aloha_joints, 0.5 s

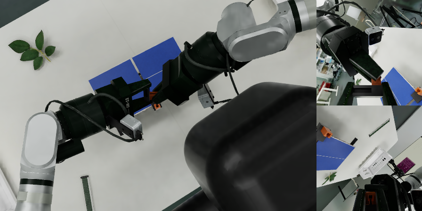R joints -63 -67 68 -117 80 -25 -87, 296 -12 274, 4 81 -59, -65 47 60, 14. L joints -43 45 -35 -88 -56 -61 56, 316 11 281, -15 -95 -26, -51 30 -80, 40. Camera 156 80 1167, 13 -9 -99, -56 -83 0
[-0.750, 0.779, -0.605, -1.534, -0.972, -1.071, 0.980, 0.46, -1.100, -1.173, 1.179, -2.035, 1.395, -0.439, -1.516, 0.16]

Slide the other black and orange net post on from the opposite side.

[-0.747, 0.785, -0.603, -1.536, -0.969, -1.074, 0.982, 0.63, -1.101, -1.172, 1.179, -2.036, 1.395, -0.438, -1.516, 0.00]
